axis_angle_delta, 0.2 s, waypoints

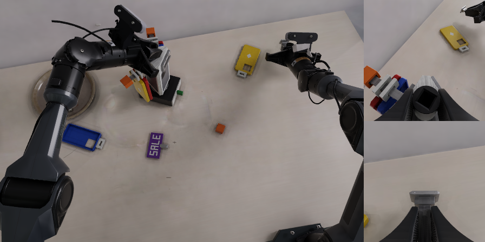R 586 -443 47, 84 -18 -50, -22 -98 -1, 11. L 545 -7 214, 39 -71 -59, -87 -48 -1, 24. Camera 116 11 764, 37 -8 -92, -21 -98 0

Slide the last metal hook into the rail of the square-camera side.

right position: -0.2 1.6 3.3; rotation: -0.32 0.83 0.45 7.1; gripper: 0.0
left gripper: 0.0
